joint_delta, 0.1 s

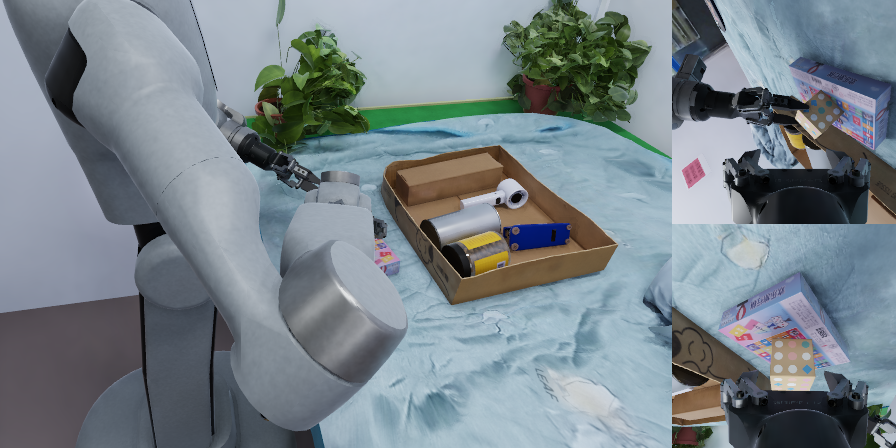R joints -15 31 -67 123 -128 22 -5, 336 -4 83, 31 68 -67, -91 41 -1, 85. L joints 104 -25 6 -132 105 24 6, 284 63 149, 72 -63 -30, 23 62 -75, 86. Camera 89 -745 679, 22 77 -60, 97 -26 1

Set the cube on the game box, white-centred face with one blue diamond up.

R483462489500469431522501 L492477510523534504496501
